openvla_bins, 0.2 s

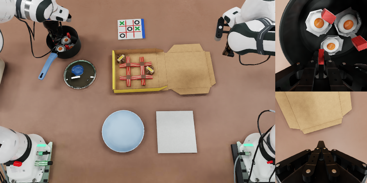R 403 -177 981, 3 35 94, 24 -91 33, 0. L -443 -274 1150, -17 49 86, 63 72 -29, 12. Camera 1032, -1 -36 -93

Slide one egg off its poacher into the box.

128 128 128 128 128 128 0 128 123 117 128 128 128 0
